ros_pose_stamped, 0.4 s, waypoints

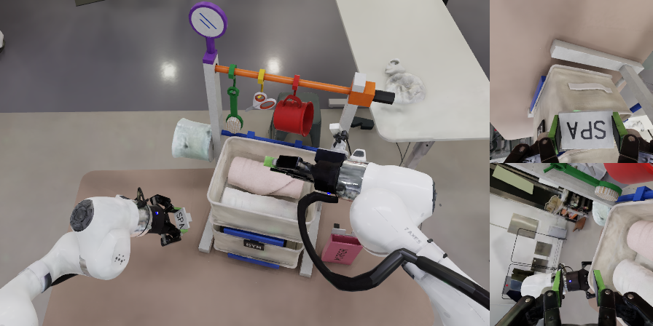R 480 -78 497, 43 85 -31, 24 -44 -87, 42. L 461 175 230, 33 -45 -83, 93 30 20, 62. Camera 3 -10 1233, 55 0 -84, -1 -100 0
right_pose: {position: {x: 0.4800, y: -0.0781, z: 0.4965}, orientation: {x: -0.808, y: 0.019, z: -0.256, w: 0.530}}
right_gripper: {position: 0.0417}
left_pose: {position: {x: 0.4611, y: 0.1747, z: 0.2295}, orientation: {x: 0.585, y: 0.756, z: -0.083, w: 0.280}}
left_gripper: {position: 0.0618}

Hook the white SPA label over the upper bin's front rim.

right_pose: {position: {x: 0.4223, y: 0.0068, z: 0.5107}, orientation: {x: -0.851, y: -0.179, z: -0.277, w: 0.409}}
right_gripper: {position: 0.0420}
left_pose: {position: {x: 0.4175, y: 0.1540, z: 0.3750}, orientation: {x: 0.499, y: 0.759, z: -0.034, w: 0.417}}
left_gripper: {position: 0.0216}
